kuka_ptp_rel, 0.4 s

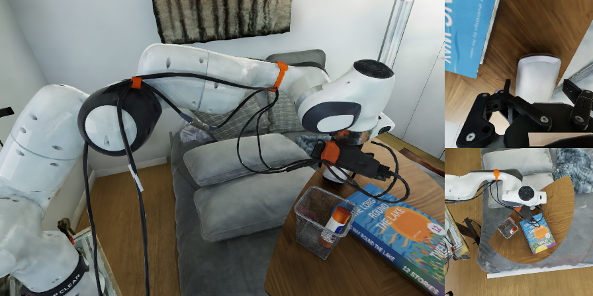R joints -22 43 -12 -66 26 117 -53, 730 -344 23, 31 10 -95, -25 97 2, 83. Camera 137 -507 451, 54 64 -55, 75 -66 -2

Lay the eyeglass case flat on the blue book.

PTP_REL {A1 -0.05, A2 -0.01, A3 0.09, A4 0.06, A5 -0.10, A6 -0.13, A7 -0.19}
